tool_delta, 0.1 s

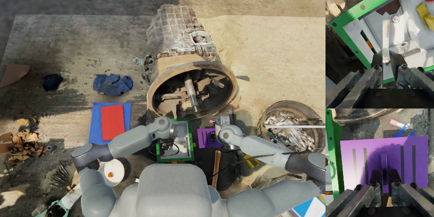R 271 1363 387, -5 97 26, 100 4 6, 8. L 35 1372 330, 14 99 -7, 38 1 93, 13. Camera 1583, -1 93 38, 100 1 0

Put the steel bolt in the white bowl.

R500500500500500500492 L514494495500502503487
